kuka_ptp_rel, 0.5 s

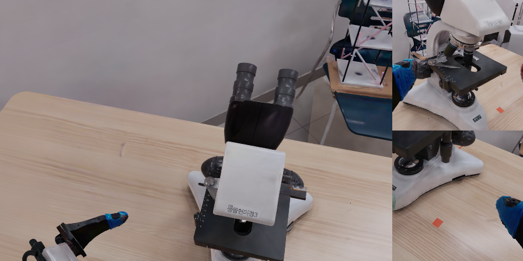R joints -45 33 12 113 17 22 7, 234 -171 202, 84 45 -31, 50 -86 10, 93. L joints 46 -32 -8 120 -21 -26 -26, 219 113 288, 79 -60 11, -61 -79 3, 93. Camera -4 -9 798, 63 15 -76, 23 -97 0

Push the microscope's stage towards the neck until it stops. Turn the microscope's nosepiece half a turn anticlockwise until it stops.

R: PTP_REL {A1 13.87, A2 2.86, A3 -7.63, A4 -7.61, A5 2.13, A6 7.97, A7 3.00}
R: GRIP(48.2)
L: PTP_REL {A1 -3.65, A2 6.58, A3 9.40, A4 -3.57, A5 8.74, A6 7.52, A7 5.07}
L: GRIP(49.4)
